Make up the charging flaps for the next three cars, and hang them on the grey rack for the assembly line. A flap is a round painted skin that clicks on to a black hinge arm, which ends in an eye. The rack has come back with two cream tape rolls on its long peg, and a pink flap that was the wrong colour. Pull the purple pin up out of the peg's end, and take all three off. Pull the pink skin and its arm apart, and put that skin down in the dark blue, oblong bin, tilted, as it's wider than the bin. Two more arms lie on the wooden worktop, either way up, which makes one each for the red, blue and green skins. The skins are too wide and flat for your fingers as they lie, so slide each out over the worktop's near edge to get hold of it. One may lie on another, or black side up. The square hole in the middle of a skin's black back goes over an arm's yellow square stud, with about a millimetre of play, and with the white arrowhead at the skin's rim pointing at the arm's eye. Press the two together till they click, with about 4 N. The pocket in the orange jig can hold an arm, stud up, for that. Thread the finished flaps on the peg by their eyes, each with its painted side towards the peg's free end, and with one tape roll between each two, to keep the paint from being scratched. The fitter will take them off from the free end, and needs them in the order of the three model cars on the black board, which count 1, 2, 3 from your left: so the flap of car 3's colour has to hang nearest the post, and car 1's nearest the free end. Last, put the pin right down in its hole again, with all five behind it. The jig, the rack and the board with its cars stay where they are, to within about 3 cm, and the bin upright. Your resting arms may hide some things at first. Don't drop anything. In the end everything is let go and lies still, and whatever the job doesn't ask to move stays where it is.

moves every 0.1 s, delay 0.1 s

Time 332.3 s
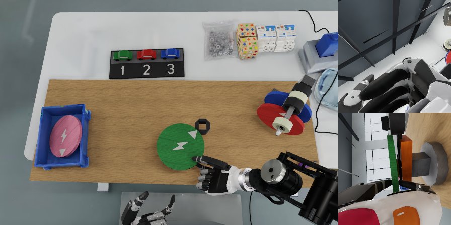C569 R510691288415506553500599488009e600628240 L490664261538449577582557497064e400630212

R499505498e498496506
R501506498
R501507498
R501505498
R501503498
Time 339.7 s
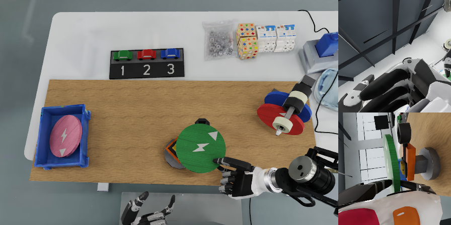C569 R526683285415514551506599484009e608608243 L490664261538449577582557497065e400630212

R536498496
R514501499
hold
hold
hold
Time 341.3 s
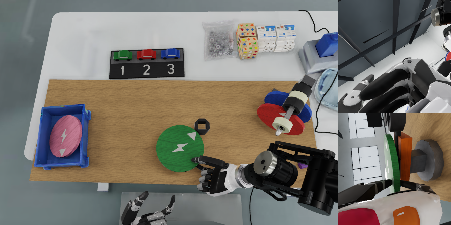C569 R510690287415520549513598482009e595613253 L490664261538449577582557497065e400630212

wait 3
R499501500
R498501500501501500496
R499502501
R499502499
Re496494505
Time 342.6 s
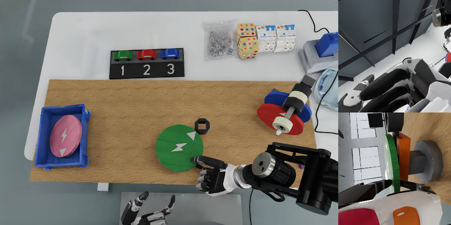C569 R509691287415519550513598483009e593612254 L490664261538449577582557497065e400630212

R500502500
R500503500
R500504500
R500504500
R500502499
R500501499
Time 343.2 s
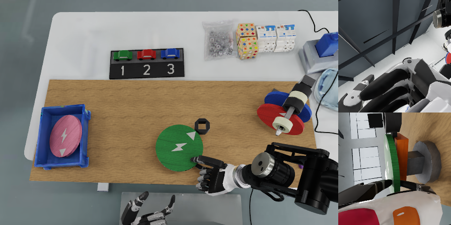C569 R509692287416519550513598483009e593612255 L490664261538449577582557497065e400630212

R500500499e498495503
R501499499e498494503
hold
hold
hold
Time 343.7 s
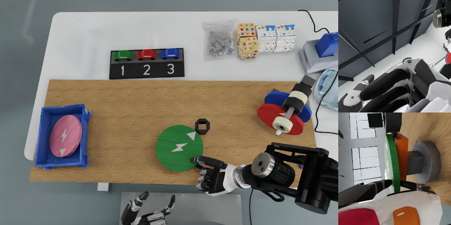C569 R509692287416520550513598483009e592611255 L490664261538449577582557497065e400630212

hold
R500499500
R499497500
R499497501
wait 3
R500497501
R500494501
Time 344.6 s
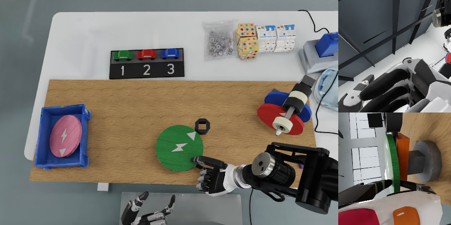C569 R509692287415520550513598483009e592610255 L490664261538449577582557497065e400630212

R500483500
R500473501
R500480503
R501493503
hold
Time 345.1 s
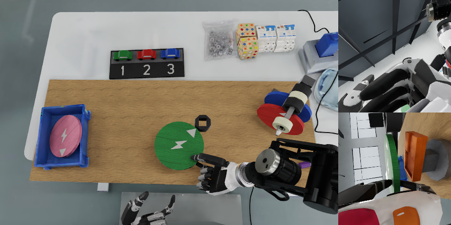C569 R509684287415520549513598483009e595605255 L490664261538449577582557497065e400630212

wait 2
R500490499
R501480498
R508478483514495503496
R515483466526491505496
R522490461528493504496
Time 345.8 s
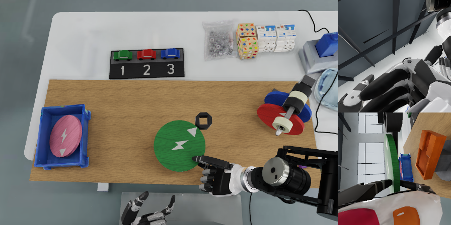C569 R511677283412510547511599499009e599603252 L490664261538449577582557497065e400630212

R524491471528496502496
R528493487529501499496
R529495498529505497496
R535500504527508492496
R540505505526510488496e514521471
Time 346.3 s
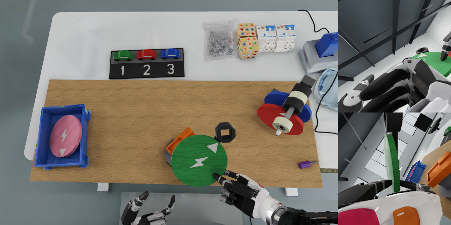C569 R524671275411487544514584552009e611607239 L490664261538449577582557497065e400630212

R546509506524511484496e516525461
R551515506520514481496
R549519504517513478496
R546524500514511475496
R541528498512507475496
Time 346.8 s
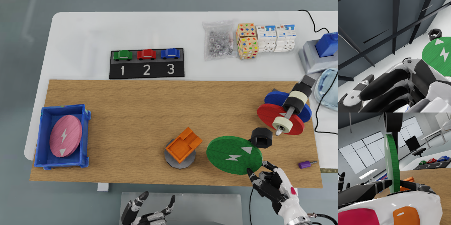C569 R547676280417496556549545575009e616619219 L490664261538449577582557497065e400630212

R521518497505505484496
R519519497504507481496e471544399
R523518502507508474496e455553386
R549533502507515463496e446552390
R568538509503518463496e452539416
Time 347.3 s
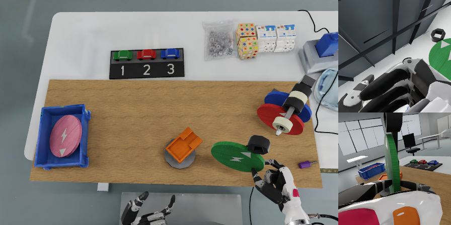C569 R549679281417503556555522580009e613630202 L490664261538449577582557497065e400630212

R573536515500518469496e460528443
R559529509498514480496e473516465
R526515499497507494496
R500503498
hold
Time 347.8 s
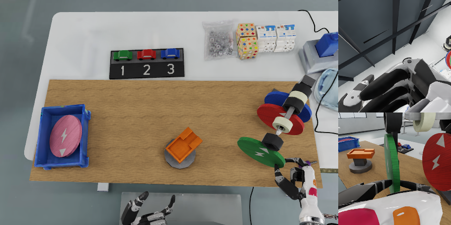C569 R567689285431525568571501571009e601639184 L490664261538449577582557497065e400630212

hold
hold
R504500505
R508500511
R511499515500501499496
R511498515e490509499
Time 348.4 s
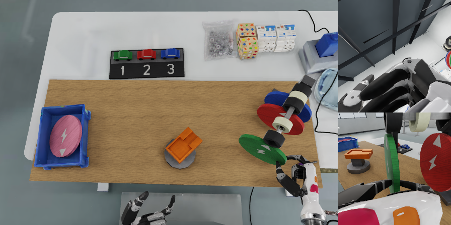C569 R569689287432526568571502570009e601640185 L490664261538449577582557497065e400630212

R506499509e489508495
R503501502
R500502499
hold
hold
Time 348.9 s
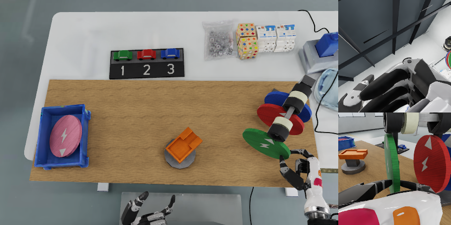C569 R571688291432526569571501570009e599642185 L490664261538449577582557497065e400630212

R506501508
R511501516
R513498519
R512498518e495507507
R509499514e493507504
R506499511
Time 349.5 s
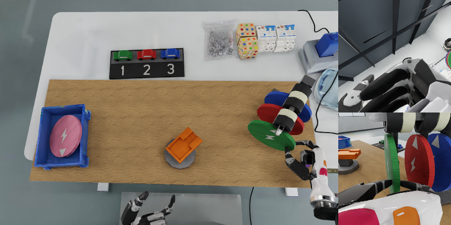C569 R576689297432526568571501570009e599643189 L490664261538449577582557497065e400630212

R503502506
R502503503
R500502501500500499524
R499500500500500500524
R499500500500500500512
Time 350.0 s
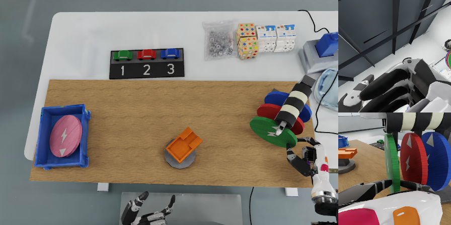C569 R577690299432527569571501570014e598644190 L490664261538449577582557497065e400630212

R499500500500500500505
hold
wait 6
R510497490
R520493481499499498500
R522499482497494489500
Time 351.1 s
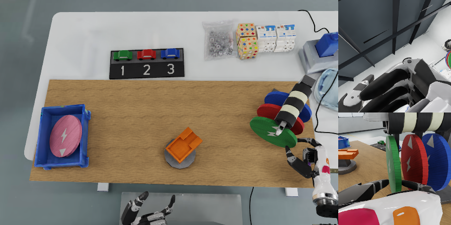C569 R579689297432527568571501570020e599643189 L490664261538449577582557497065e400630212

R517505487495489482500
R513509492494485477505
R511510494493483475505
R510510496493482474506
R510510497493482473505
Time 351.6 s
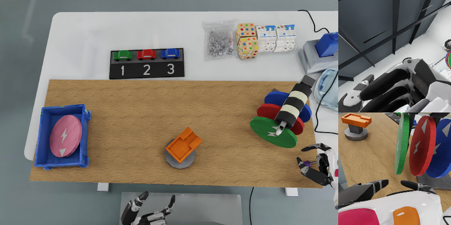C569 R586693291433557548550487585022e609632190 L490664261538449577582557497065e400630212

R511510497493482473505
R511509497494482474505
R510508498494482474506
R510509498493483473505
R509508498494483474505
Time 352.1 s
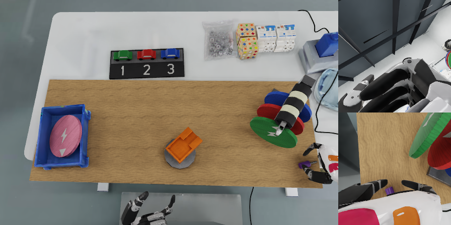C569 R590699288458589519512484598025e616624198 L490664261538449577582557497065e400630212

R508508498494482474500
R509509498493482474505
R509508499494483474505
R505504501497490485500
R500500502499497497500
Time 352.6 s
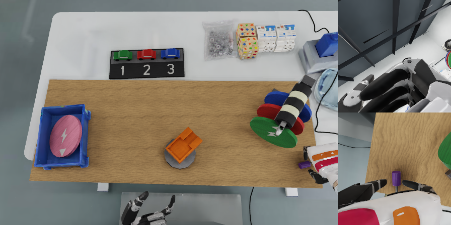C569 R595704286499600501477499597027e618621206 L490664261538449577582557497065e400630212

hold
hold
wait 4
R500512501500503499500
R500525502500506499500
R496524500500504501500
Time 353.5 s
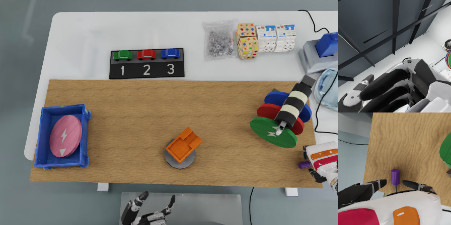C569 R595707287501600500479500598028e617623207 L490664261538449577582557497065e400630212

R496516500
R498507500500500500467
R498503500500500500467
R499500501501500500488
R500500500500500500488
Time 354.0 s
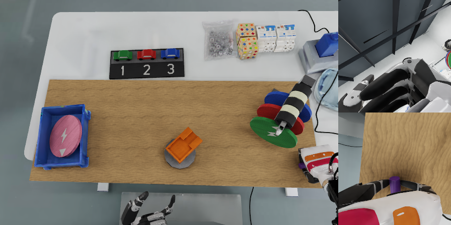C569 R595713287501600500481500598017e615627208 L490664261538449577582557497065e400630212

R500500500500500500488
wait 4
R499485500500500502490
R497469499500500503490
R492457497501503515490
R485454493501506526490
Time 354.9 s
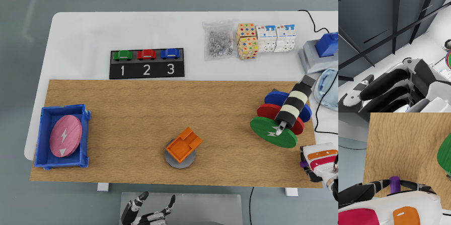C569 R592705287493600501482498598017e617623206 L490664261538449577582557497065e400630212

R483452492500507530490
R480452491500507533490
R481452497501507534490
R481453500500507533490
R480453509500507533490
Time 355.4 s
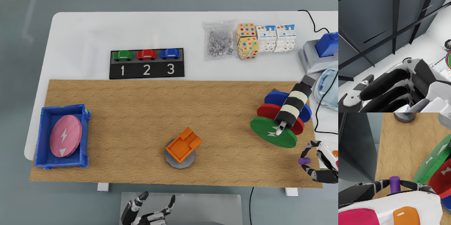C569 R580679285438578507499491600017e622610198 L490664261538449577582557497065e400630212

R479454514500507534490
R478453522501508534490
R477453527501507535490
R476453530501507534490
R477455530502507533490
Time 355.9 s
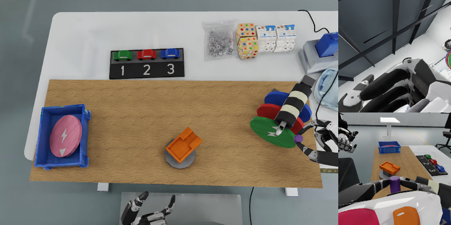C569 R569655295405527518518496598017e620614198 L490664261538449577582557497065e400630212

R484482519502504521490
R492508510501502510490
R497511503500500504490
R498502501
hold
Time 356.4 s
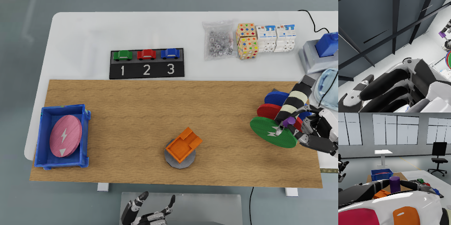C569 R564650302403501524524500597017e616625201 L490664261538449577582557497065e400630212

hold
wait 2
R498502500495501500490
R497505500490502501490
R498504500494501501490
R500503500
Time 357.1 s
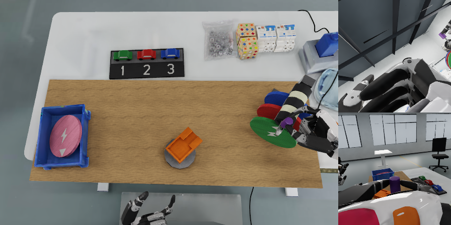C569 R563652302403501525525508596017e616624201 L490664261538449577582557497065e400630212

R501504500
R500505499
R500508500
R499511500
R499507500
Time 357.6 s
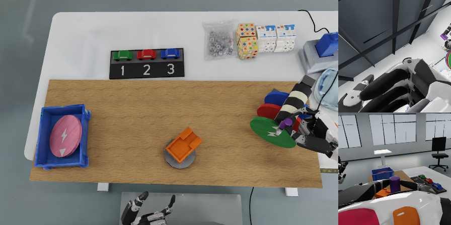C569 R564654302403502525525508596017e616625201 L490664261538449577582557497066e400630212

hold
hold
hold
R500504500
R500508500
R500507500500500500526
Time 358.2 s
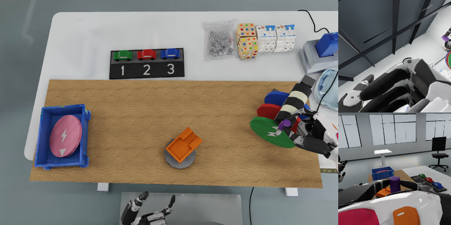C569 R563656302403501525525508596017e615626201 L490664261538449577582557497066e400630212

R500502500500500500526
R500500500500500500515
R500500499500500500505
R500500500
R500501500
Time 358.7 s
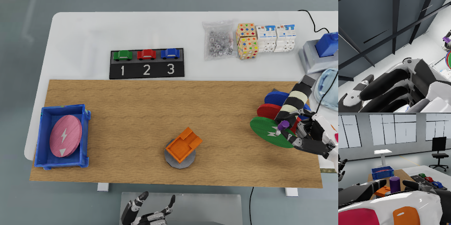C569 R563658302403501525525508596029e615626201 L490664261538449577582557497066e400630212

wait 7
R516498496
R531497492
R539487492
R536477492
R522483496
R508496499
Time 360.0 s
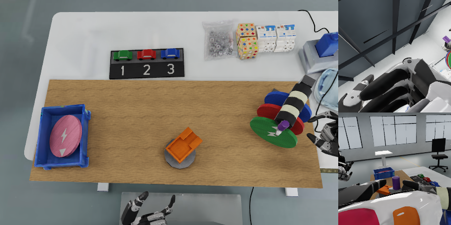C569 R577652298403501525525508597029e618619198 L490664261538449577582557497066e400630212

hold
hold
hold
hold
hold
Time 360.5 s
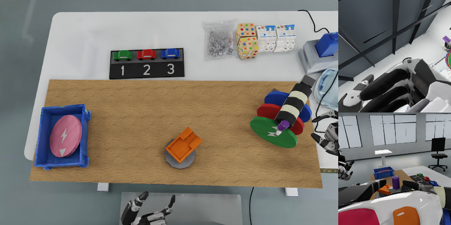C569 R578651298403501525525508596029e619618198 L490664261538449577582557497066e400630212

hold
hold
hold
hold
hold
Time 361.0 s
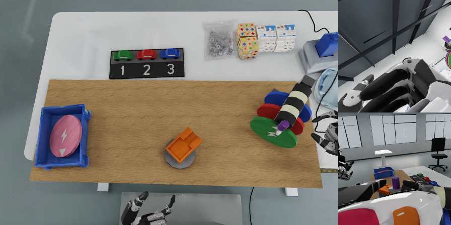C569 R578651298403501525525508596029e619618198 L490664261538449577582557497066e400630212

hold
hold
hold
hold
hold
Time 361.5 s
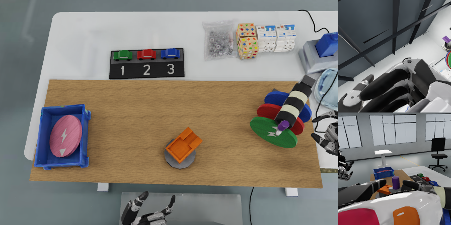C569 R578651298403501525525508596029e619618198 L490664261538449577582557497066e400630212

done
